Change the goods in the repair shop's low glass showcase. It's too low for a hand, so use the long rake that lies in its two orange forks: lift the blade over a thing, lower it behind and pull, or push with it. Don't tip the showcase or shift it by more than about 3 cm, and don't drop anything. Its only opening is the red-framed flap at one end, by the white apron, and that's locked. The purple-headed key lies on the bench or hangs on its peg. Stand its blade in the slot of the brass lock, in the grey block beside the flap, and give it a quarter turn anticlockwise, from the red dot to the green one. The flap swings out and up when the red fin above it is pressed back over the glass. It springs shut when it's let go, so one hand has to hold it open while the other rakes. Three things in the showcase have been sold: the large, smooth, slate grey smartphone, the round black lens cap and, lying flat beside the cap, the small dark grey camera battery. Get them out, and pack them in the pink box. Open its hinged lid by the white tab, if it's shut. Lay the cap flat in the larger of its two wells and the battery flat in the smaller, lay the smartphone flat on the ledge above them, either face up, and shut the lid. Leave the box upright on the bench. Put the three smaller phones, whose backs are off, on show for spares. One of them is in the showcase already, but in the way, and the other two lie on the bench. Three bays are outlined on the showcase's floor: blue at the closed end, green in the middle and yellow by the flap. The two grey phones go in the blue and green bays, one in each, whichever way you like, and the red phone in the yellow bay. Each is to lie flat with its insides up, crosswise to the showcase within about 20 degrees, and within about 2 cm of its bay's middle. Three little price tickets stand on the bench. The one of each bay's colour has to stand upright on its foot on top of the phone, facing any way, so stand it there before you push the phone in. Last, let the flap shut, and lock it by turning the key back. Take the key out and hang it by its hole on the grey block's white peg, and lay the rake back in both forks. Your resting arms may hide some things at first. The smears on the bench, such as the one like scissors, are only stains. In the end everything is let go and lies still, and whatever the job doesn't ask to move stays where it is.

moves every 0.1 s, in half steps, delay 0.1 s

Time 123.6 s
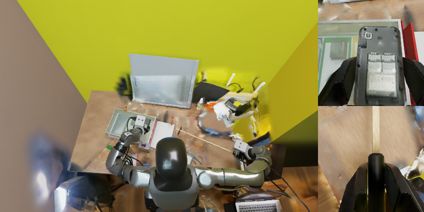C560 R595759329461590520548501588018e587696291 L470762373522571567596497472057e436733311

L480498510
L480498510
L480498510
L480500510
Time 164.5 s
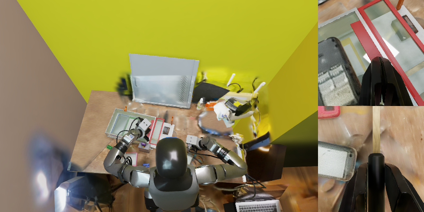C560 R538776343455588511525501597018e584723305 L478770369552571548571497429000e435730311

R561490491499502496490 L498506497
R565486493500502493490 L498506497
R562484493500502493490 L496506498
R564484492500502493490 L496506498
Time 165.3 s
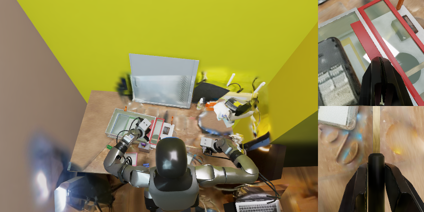C560 R558772338460591509525502597018e588709296 L478770369552571548571497429000e435730311

R537486500502504496490 L496506498
R534486502502502493490 L498506497
R533490498501504494490 L498506497
R527492500 L498506497
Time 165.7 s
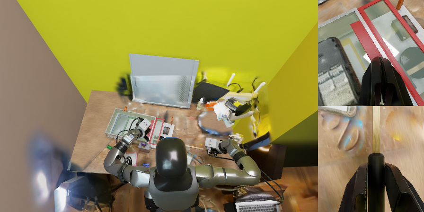C560 R564770336462592509526501597018e588705294 L478770369552571548571497429000e435730311

R526492501 L498506497
R524492499501504494490 L496506498
R524494499501504494490 L498506497
R524494499499504496490 L498506497
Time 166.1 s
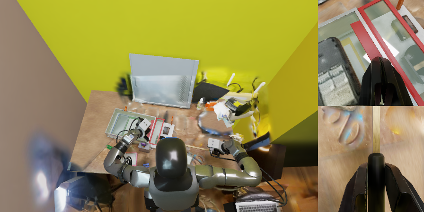C560 R567769335462592509526501596018e588704293 L478770369552571548571497429000e435730311

R518496501 L498506497
R513498500 L498506497
R510500500 L498506497
R510500500 L496506498
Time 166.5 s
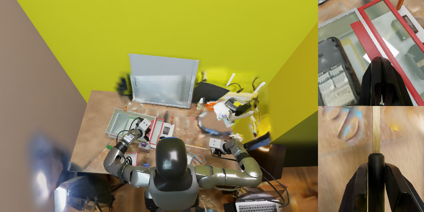C560 R568768335463592510526500596018e588703292 L478770369552571548571497429000e435730311

R509502498 L496506498
R510502500 L496506498
R510502500 L498506497
R510502500 L498506497
R509502498 L498506497
R509502498 L498506497
R507502500 L498506497
R507502500 L498506497
R507502500 L496506498
R507502500 L496506498
R507502500 L496506498
R507502500 L498506497
R507502500 L498506497
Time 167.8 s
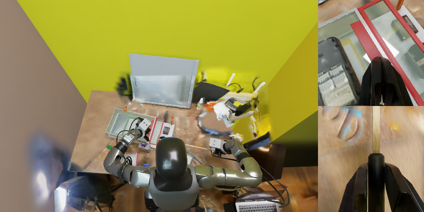C560 R569768335463592510527500596018e588703292 L478770369552571548571497429000e435730311

R507502500 L498506497
R506502498 L498506497
R506502498 L498506497
R504502499 L498506497
R504500499 L498506497
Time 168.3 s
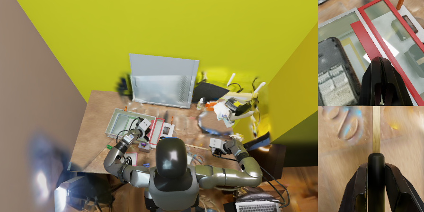C560 R569768335463592510527501596018e588703292 L478770369552571548571497429000e435730311

R504502499 L496506498
R504502499 L498506497
L496506498
R504502499 L498506497
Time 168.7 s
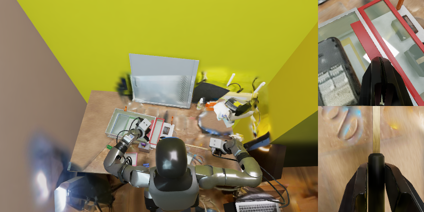C560 R569768335463592510528501596018e588703292 L478770369552571548571497429000e435730311

L496506498
R498504504501500502490 L498506497
R492506506502498506490 L496506498
R495506504504498512490 L498506497
R499504498503498518490 L498506497
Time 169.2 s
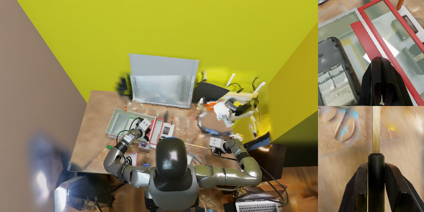C560 R568768337461591511528500596018e588704292 L478770369552571548571497429000e435730311

R503502498502500513490 L498506497
L496506498
R506494495500498500490 L496506498
R516490491 L498506497
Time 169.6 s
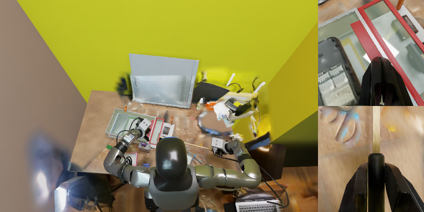C560 R569769336456589512528501596018e588706291 L478770369552571548571497429000e435730311

R524486489500500497490 L498506497
R528484497 L498506497
R516486501 L498506497
R517486502 L496506498
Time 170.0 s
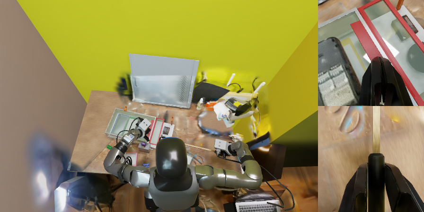C560 R574768334458590511528502596018e588704290 L478770369552571548571497429000e435730311

R519488496502500499490 L496506498
R527486492 L498506497
R527484492502502499490 L498506497
R518488497 L498506497
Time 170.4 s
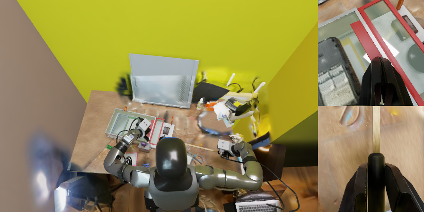C560 R578766332459591511529502596018e588703289 L478770369552571548571497429000e435730311

R520490503502502499490 L499502496
R524492505502504499490 L502498496
R532492506502506499490 L505492496
R532492503500508500490 L506490495
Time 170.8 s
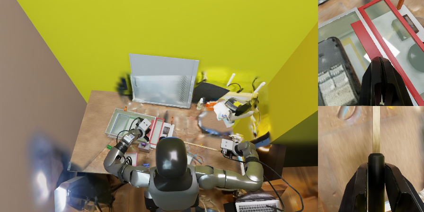C560 R582764333460591512530500595018e588703288 L478770369551571549571498430000e435730311

R532492503500508500490 L511486494
R531492502498508501490 L513484498
R523494500500506503490 L513484500
R523496500500506503490 L516484501
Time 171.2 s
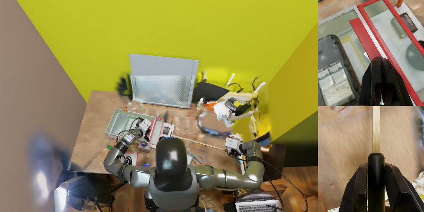C560 R588763334462591514534500594018e588704289 L478769368549573548572498430000e435730312

R527496500500508500490 L519484498
R531494502500508500490 L522484499
R533494500500508500490 L522484499
R533494500500508500490 L520486500
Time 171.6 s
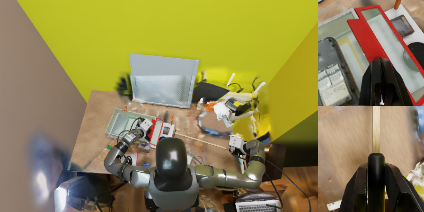C560 R592762334463591515537500593018e588705291 L480768367549573548572497430000e435730312

R535496496497508500490 L520484500
R526498498497506500490 L518486501
R515500496 L526482498
R507502492 L533478498
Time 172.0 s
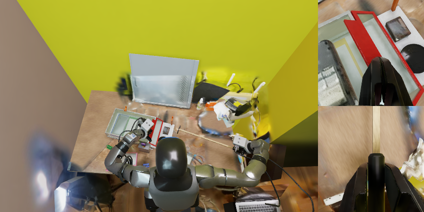C560 R597760335463591517541500591018e588707293 L482767367549573548572497430000e436730313

R501502494 L536476495
R502502496e501488504 L535474496
Re499486506 L535472496
L536470495
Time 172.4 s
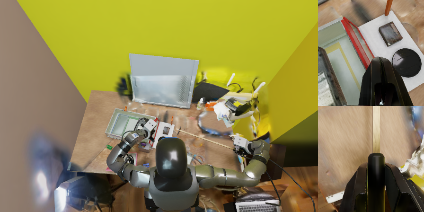C560 R597761334463592515541501591018e588707293 L486766366549574547572497430000e438732315

L532472496504502495500
R500496503 L530486503499492498514
R500496503 L530500507494482502514
L529508508491478502511
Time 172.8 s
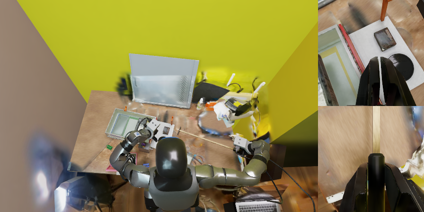C560 R597761334463592516541501591018e588706293 L491764365546574549574498433008e441734318

L522510509491478504517
L520508510492478503515
L522508509491480502508
L520508507493484500500
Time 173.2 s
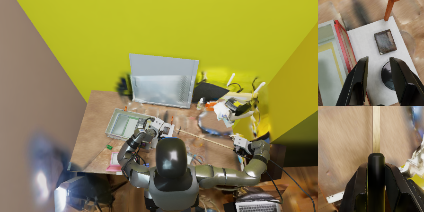C560 R597761334463592516541501591018e588706293 L493766367537578550582498443028e448738321

L520504507493486500515
L520502507494486499515
Re499490506 L522502506494488499508
Re498490507 L522502506496488498500
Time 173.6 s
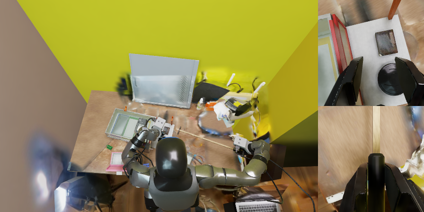C560 R597761334463592516541501591018e588706293 L496769368529582549588498453043e453740323

L520500507497490500500
R502504499 L519498506496490498500
L518496504498494497500
L520496503498494497515e525508504
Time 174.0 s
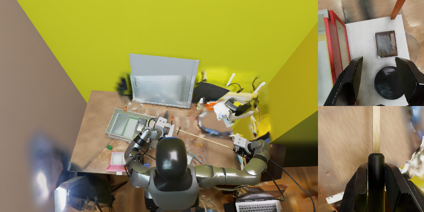C560 R597761335463591516541501591018e588704294 L497771368523584548591498459043e457740324

R504502495 L521496504500494497515e527510502
R505502496 L519496506498494497508
L510498507500492500500
L515498506499492498500
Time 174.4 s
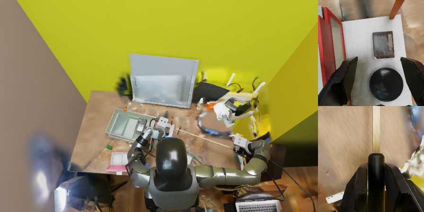C560 R597761335463591516541500591018e588705294 L499772368521586547593498463057e460742325

R500502497 L518496507499492498500
R500502497 L518496507499492498500
L519496506499494498500
L521496504499494498500
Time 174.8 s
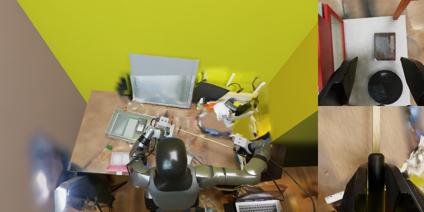C560 R597760335463591517541500591018e588705294 L499773369517587547595499468057e462742325

L519494506e525504504
L518492504e521504502
Re498492504 L511490504
Re498492504 L506492505
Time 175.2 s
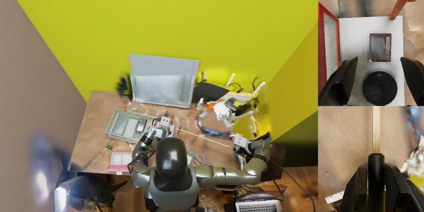C560 R597761335463592516541501591018e588704294 L501774369515588546596498471057e465743325

L511492502
L512492503
L514490502
L514490502
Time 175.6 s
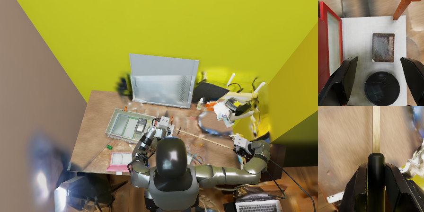C560 R597761334463592515541502591018e588704295 L500774370514588546596499472057e465743325

L514490502
L514490502
L514490502
L514490502
L514490502
L514490502
L512490503
L510492503
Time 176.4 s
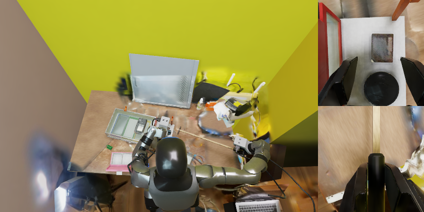C560 R597761334463591516541501591018e588704295 L501774370515587546596499471057e465743325

L506496501
L503496500
L503498500
L503498500
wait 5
L504504505
L506510508
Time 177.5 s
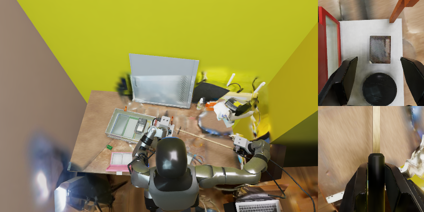C560 R597761334463592516541501591018e588704295 L501773370516587547596498471057e466743326

L506516511
L504516509
L502516509
L503514508
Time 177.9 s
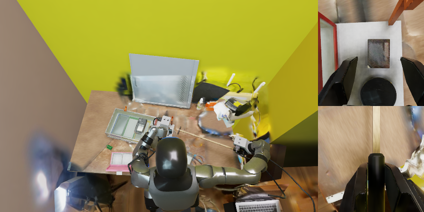C560 R597761334463592516541501591018e588704295 L503775371517587547596498471057e466742326

L503512508
L502510506
L501510504
L501510502
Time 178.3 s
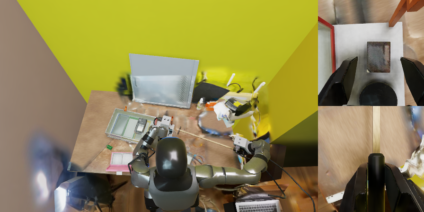C560 R597761334463592516541501591018e588704295 L503777372516587547596498471057e467742326

L501510502
L500512503
L500514503
L500514500
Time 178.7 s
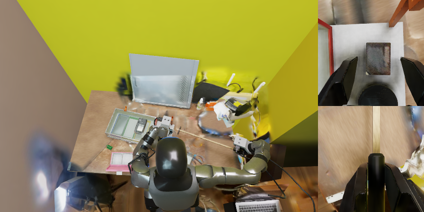C560 R597761334463592516541501591018e588704295 L504778373517587547596498471057e467742326

L499512498
L499512498
L499514498
L499514498
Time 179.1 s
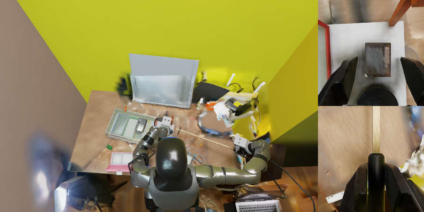C560 R597761334463592516541501591018e588704295 L504780373517587547595498470057e467742326

L499512498
L499508498498498501460
L499506498498498501460
L496504498498500501460
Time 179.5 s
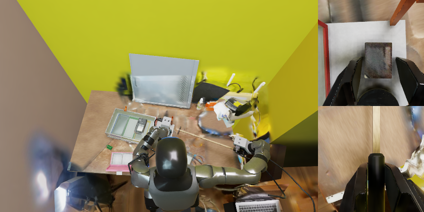C560 R597761334463592516541501591018e588704295 L504781373516587547596498471040e467743326

L498504497498500501466
L500504497497500500465
L499504498498500501465
L499504498
L499504498
L499504498
L499504498
L498504497
L498504497
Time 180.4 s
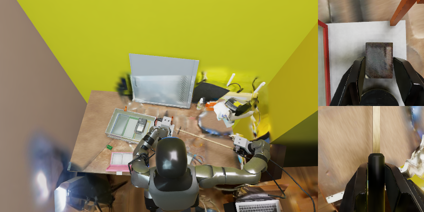C560 R597761334463591516541501591018e588704295 L504781373516587547596498471036e467742326

L500504497
L500504497
L498504497
L498504497
L500504497
L500504497
L499504498
L498504497
L498504497
L500504497
L500504497
L498504497
L498504497
L500504497
L500504497
L499504496
L498504497
L499504498
L500504497
L496460495
L492414493498502501490
L497402492508510491490
L498418494519514486490
L494434495526514485490
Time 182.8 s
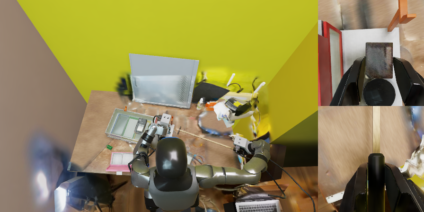C560 R597761334463591516541501591018e588704295 L502769373518585549595498469036e466741328

L495434496528514487490
L486444488519526488490
L473454480510536490490
L462462473504542492490e424464492
